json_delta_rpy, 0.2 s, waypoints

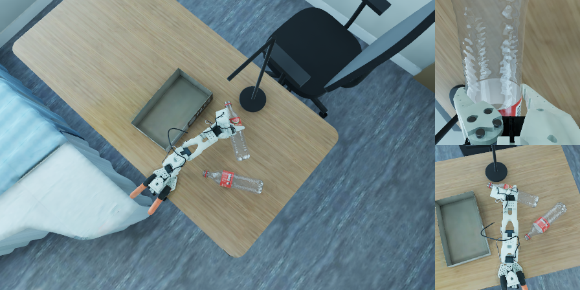R 307 -91 73, 37 -13 -92, -75 54 -38, 62. Camera 40 -228 1191, 16 13 -98, 64 -77 1

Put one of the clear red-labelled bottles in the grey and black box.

{"arm": {"position": {"x": -0.3, "y": 4.7, "z": 1.0}, "rotation": {"roll": 0.0, "pitch": -0.1, "yaw": 0.1}, "grip": 0.19}}
